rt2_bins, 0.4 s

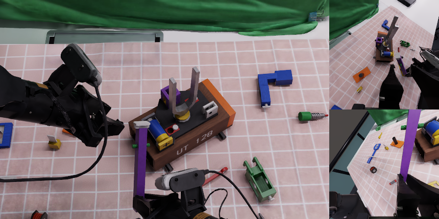R 241 61 93, 47 71 -53, 44 -70 -56, 17. L 341 117 228, 24 -65 -72, -81 -54 21, 40. Camera -1 14 861, 49 1 -87, 3 -100 0

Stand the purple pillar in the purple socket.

0 158 126 155 141 77 122 255 128 128 128 128 128 128 152
